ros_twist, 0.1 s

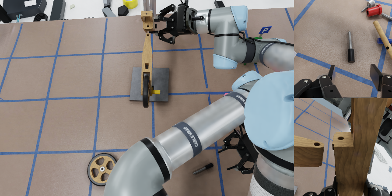R 738 -16 223, 30 89 -35, 84 -7 54, 38. L 259 -256 62, -23 60 -76, 93 36 0, 58. Camera 179 -17 801, 41 4 -91, -2 -100 -6

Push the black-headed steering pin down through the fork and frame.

right_twist: {linear: {x: 0.000, y: 0.000, z: 0.000}, angular: {x: 0.00, y: 0.00, z: 0.00}}
right_gripper: {position: 0.000}
left_twist: {linear: {x: 0.000, y: -0.003, z: -0.001}, angular: {x: 0.00, y: 0.00, z: 0.00}}
left_gripper: {position: 0.055}
